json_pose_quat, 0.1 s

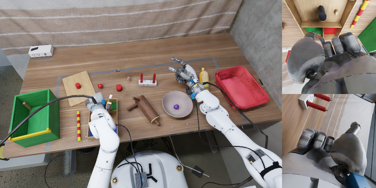R 651 -177 164, 42 91 6, -86 37 35, 95, tips -63 -111 233, -62 -224 231, -20 -142 134, 1 -143 131, 21 -149 124. L 531 183 59, 10 -10 -99, 78 63 1, 19, tips -62 151 217, -64 181 219, -32 149 122, -11 150 120, 9 156 113. Camera 68 86 850, 53 -10 -84, -18 -98 0
{"right": {"position": [0.651, -0.177, 0.164], "rotation": [0.535, -0.260, 0.633, 0.496], "gripper": 0.095, "thumb": [-0.063, -0.111, 0.233], "index": [-0.062, -0.224, 0.231], "middle": [-0.020, -0.142, 0.134], "ring": [0.001, -0.143, 0.131], "little": [0.021, -0.149, 0.124]}, "left": {"position": [0.531, 0.183, 0.059], "rotation": [0.066, 0.428, 0.901, -0.025], "gripper": 0.019, "thumb": [-0.062, 0.151, 0.217], "index": [-0.064, 0.181, 0.219], "middle": [-0.032, 0.149, 0.122], "ring": [-0.011, 0.150, 0.120], "little": [0.009, 0.156, 0.113]}}

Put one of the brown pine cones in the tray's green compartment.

{"left": {"position": [0.528, 0.182, 0.046], "rotation": [0.063, 0.429, 0.901, -0.026], "gripper": 0.000, "little": [0.009, 0.157, 0.113]}}
